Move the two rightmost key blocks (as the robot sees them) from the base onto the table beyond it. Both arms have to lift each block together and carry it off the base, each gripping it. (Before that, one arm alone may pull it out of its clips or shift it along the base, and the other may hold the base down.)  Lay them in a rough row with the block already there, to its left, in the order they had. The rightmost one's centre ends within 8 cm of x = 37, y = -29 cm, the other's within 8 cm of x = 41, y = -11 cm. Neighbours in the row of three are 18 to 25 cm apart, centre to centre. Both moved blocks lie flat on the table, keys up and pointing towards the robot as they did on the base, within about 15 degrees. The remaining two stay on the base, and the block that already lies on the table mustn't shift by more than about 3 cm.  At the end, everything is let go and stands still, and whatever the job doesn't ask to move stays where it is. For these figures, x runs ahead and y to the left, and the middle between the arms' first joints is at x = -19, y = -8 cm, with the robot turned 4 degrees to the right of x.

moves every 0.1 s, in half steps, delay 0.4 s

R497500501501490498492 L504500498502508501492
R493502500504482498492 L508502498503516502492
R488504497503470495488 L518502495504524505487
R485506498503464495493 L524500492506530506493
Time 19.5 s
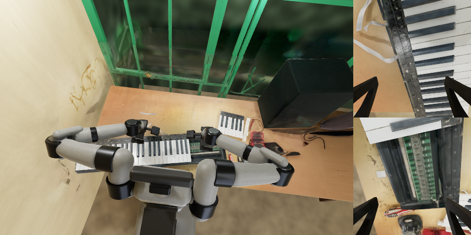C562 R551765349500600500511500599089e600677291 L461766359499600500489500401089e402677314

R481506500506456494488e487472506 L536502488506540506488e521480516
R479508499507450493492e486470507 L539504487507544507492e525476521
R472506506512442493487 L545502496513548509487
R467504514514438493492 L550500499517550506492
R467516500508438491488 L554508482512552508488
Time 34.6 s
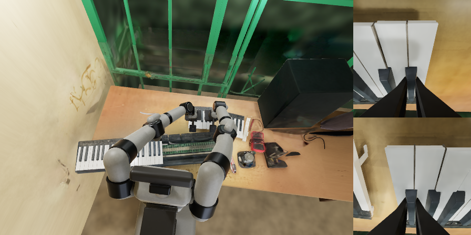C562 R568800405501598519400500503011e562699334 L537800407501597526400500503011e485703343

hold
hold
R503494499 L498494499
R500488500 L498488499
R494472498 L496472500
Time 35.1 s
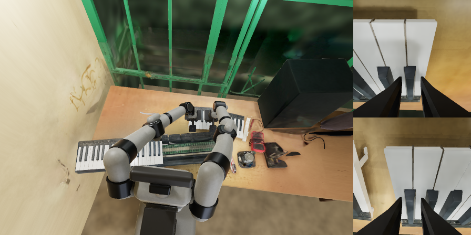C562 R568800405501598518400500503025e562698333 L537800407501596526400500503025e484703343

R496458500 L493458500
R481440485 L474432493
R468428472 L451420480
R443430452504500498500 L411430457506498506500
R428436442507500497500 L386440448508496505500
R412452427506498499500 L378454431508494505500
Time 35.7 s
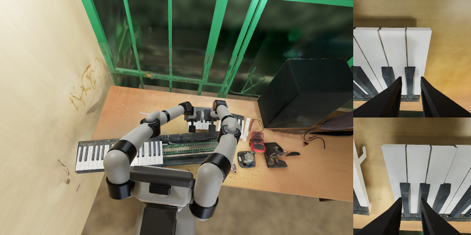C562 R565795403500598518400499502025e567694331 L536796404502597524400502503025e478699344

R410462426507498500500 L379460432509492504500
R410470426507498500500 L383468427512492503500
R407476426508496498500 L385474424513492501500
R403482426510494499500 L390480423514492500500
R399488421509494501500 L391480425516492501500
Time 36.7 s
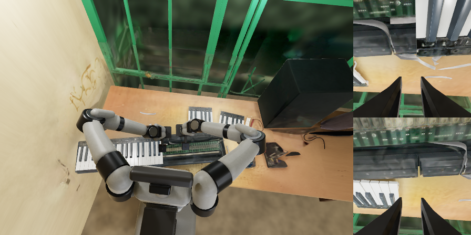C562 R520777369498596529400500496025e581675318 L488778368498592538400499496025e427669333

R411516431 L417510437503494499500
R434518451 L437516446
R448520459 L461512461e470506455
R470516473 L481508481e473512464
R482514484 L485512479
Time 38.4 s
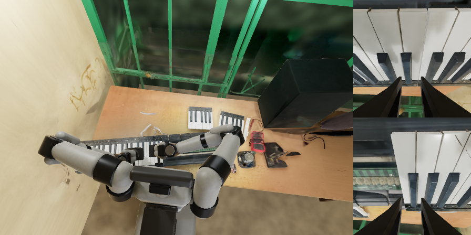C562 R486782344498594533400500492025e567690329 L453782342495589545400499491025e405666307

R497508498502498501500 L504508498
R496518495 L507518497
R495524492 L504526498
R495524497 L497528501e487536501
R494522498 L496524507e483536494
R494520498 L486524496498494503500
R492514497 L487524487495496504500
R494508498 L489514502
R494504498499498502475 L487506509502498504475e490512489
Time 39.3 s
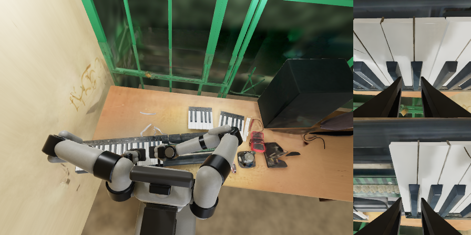C562 R487787343499594534400501492025e566693329 L456786342498588547400501493025e405671310

R494502498499498502475 L490504508501498503475e490510486
R498500499499500502488 L494500506502498501487
R500500500499500502490 L495500504502498501490
R500502500500500500490 L497500505502500501490
R498500499500500500490 L497500505500500500490
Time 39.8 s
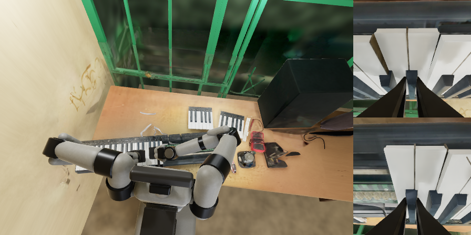C562 R486789343498594534400501491011e565695330 L455789340496589545400500491012e403675309

R501498503 L497496508
R501496506 L500494512
R501490510 L500490512
R500486512 L500484514e490498482
R498480511 L499480516e487496475
R498474511 L499476513
R498468511 L499470513
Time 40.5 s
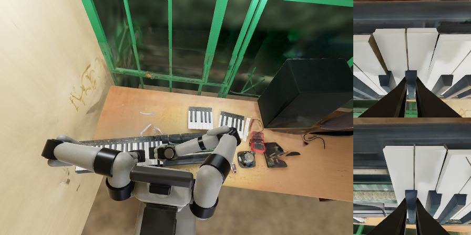C562 R486789343498594534400501491011e565695330 L455789340496590544400500491011e402675307

R497464512 L499466516
R497460512 L499462516506500502490
R497458512 L499460516506498502490
R498470511 L499472513
R498488499 L500490500
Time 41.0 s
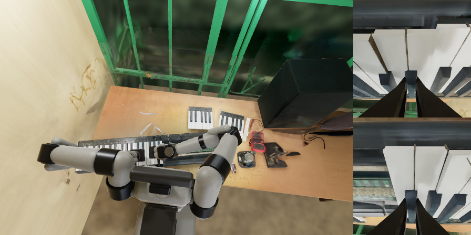C562 R486786343498595532400501491011e566693330 L455786340497591542400500491011e401673303

R499494497
R499496497
R498496496
R498496499
R499496497
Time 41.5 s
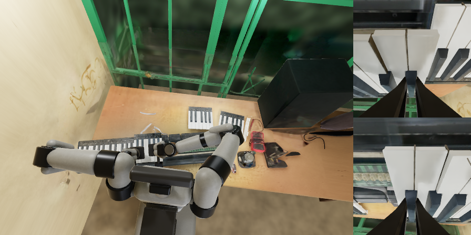C562 R486781345497594535400501491011e567689329 L455781342496589545400500491010e400670300

hold
hold
hold
hold
R504494512 L506496513
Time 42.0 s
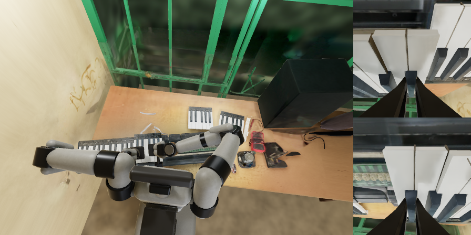C562 R486781345498594535400501491011e567689329 L455781342496589545400500491010e400669300

R509490523 L512490526
R521484552 L522484555
R531484570499502502490 L531484574500502500490
R542488591 L542486598500506500490
R548492602499506502490 L549492610498506499490
R550498603496506502490 L551498613497508501490
R551504602494508501490 L552504612496508500490
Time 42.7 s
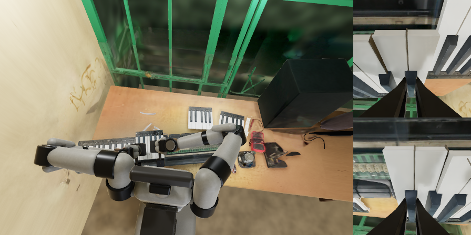C562 R489778351498594534400501491011e568686329 L458778348496590544400500491010e401670303

R549514598493508500490 L550514611493508500490
R550522596493508500490 L549522610493508500490
R548532595494508498490 L545532607496508500490
R548536592494506498490 L547538604494506498490
R546546591496504500490 L545548600494504498490
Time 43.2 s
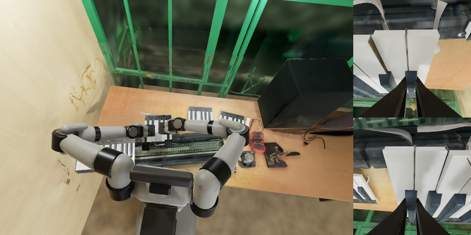C562 R500776377499595531400500497011e570682328 L469776376498591542400500497010e408676319

R546554591496504500490 L546554598496504500490
R539562573 L538564579
R531564555 L529566562
R517560532 L520562536
R513554520 L513556525
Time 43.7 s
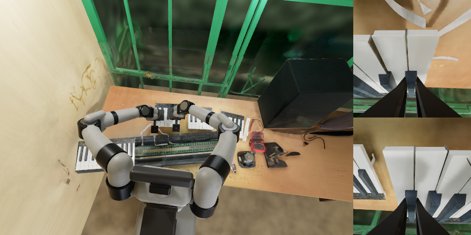C562 R512783402501596527400500503011e562689333 L481783402501592538400500503011e423688336

R505542508 L505544510
R503534502 L500536504
R503522499 L499526502
R504516498 L498518503
R504510498 L499512502
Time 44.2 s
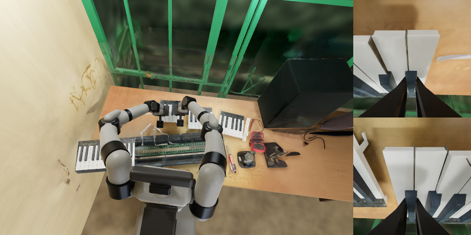C562 R518796414501597526400500504011e547698338 L487795415501593538400500504010e437699343

R503506499 L496508502
L496506502
L496506502
L494504501
L494504501
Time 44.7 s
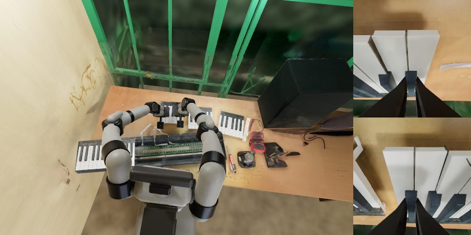C562 R518799414501597526400500504011e543701338 L487799415501593537400499504011e439702343

L494502501
L496502500
L497502501
hold
hold
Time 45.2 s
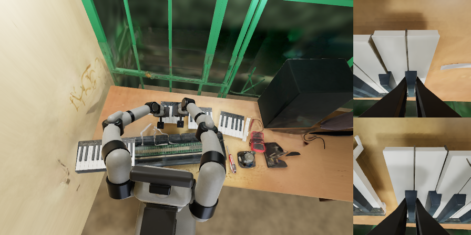C562 R518800414502597526400501504011e543701338 L488799415501593537400500504011e440702343

hold
hold
L496502500
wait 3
R499500497500500500515 L497502501500500500515
R499500497500500500515 L497502501500500500515
R500500500500500500514 L496502500500500500514
R507500504 L506500494
R509500504 L506502494
R505500503 L506500494
L505500496
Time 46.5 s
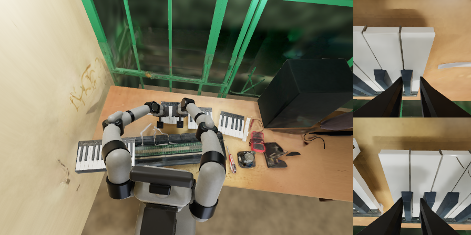C562 R517800413500597525400500503023e543701338 L486800416501593538400499503023e440702343

L505500496
R500494500 L501496498
R500486500 L499490497
R501472498 L498474496
R506458502 L496462495
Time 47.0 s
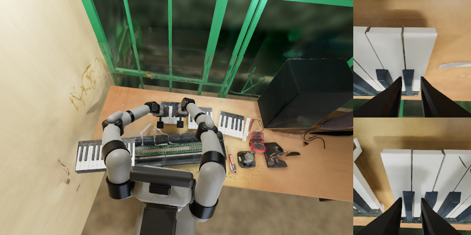C562 R518800413501597525400500503025e543701338 L487799416501593538400500503024e439702343

R512440493501502498520 L488438492501498503520
R516430482501502498520 L483428482501498503520
R522428469503502499512 L477428469501498503512
R529430462 L473432461
R529448462 L474450462
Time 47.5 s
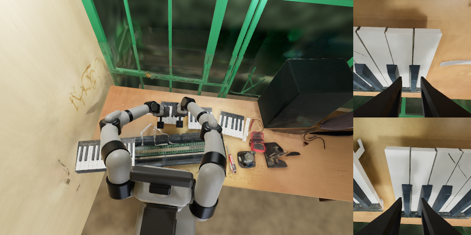C562 R516795411500597525400499502029e549697337 L488795413503593537400501504028e436699342

R524460470 L476462470
R515478488 L483480486
R508490498 L488490497
R505496503 L493496503
R503496502 L494496501
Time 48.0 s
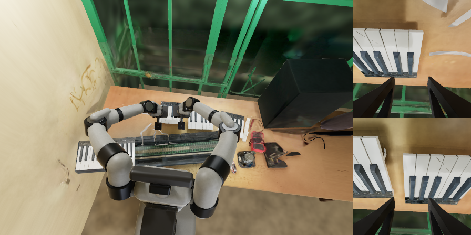C562 R519780402500597525400499502044e564686332 L486781404503593537400502504044e426688338

R505496503 L496496502
R505498503 L494498501
R501498503
hold
hold
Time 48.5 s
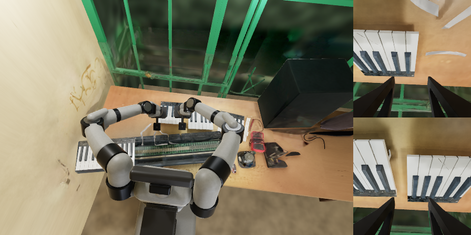C562 R520779401500597526400499503044e566684331 L484779403502593537400501504044e424686337

hold
hold
hold
hold
hold
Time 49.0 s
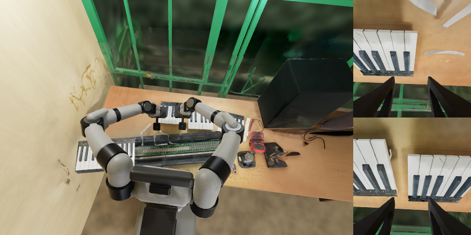C562 R520779401500597526400500503044e566684331 L484779403502593537400500504044e424686337

hold
hold
hold
hold
hold
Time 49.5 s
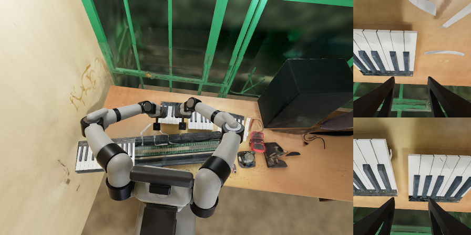C562 R520779401501597526400500503044e566684331 L484779403502593537400500504044e424686337

done
